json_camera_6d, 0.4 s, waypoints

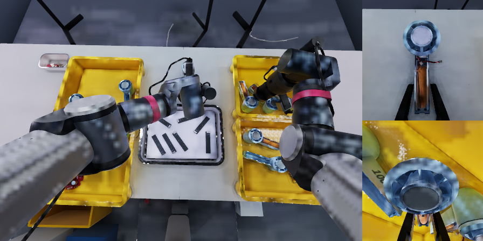R 361 -115 651, 3 17 99, -87 49 -6, 26. L 32 -153 664, 1 -32 95, 100 2 0, 27. Camera 622, 0 -28 -96
{"right": {"position": [0.361, -0.115, 0.651], "rotation": [0.496, 0.854, -0.160, -0.868, 0.493, -0.062], "gripper": 0.026}, "left": {"position": [0.032, -0.153, 0.664], "rotation": [0.015, -0.948, -0.319, 1.000, 0.017, -0.003], "gripper": 0.027}}

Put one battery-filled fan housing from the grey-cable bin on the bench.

{"right": {"position": [0.356, -0.125, 0.615], "rotation": [0.560, 0.813, -0.160, -0.828, 0.555, -0.076], "gripper": 0.000}, "left": {"position": [0.031, -0.153, 0.661], "rotation": [0.015, -0.948, -0.319, 1.000, 0.017, -0.003], "gripper": 0.041}}
